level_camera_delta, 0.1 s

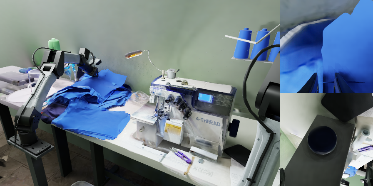R 426 340 579, -34 76 55, -48 36 -80, 97. L -316 423 1349, 30 63 72, 84 19 -51, 21. Camera 531, 0 39 92, 100 0 0

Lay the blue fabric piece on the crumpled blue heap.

R500500500500500500501 L501491502502501500524
